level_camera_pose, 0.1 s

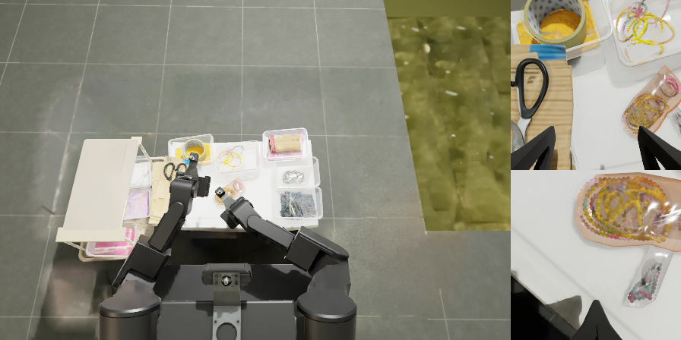R -64 1273 352, -20 96 22, 73 0 68, 0. L -187 1170 440, 9 87 48, 99 -1 -17, 68. Camera 1311, 1 92 38, 100 -1 0
R484818338480596522573500568000 L453793360509587548599499483068

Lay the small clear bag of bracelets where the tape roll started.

R485817340480596521574500567025
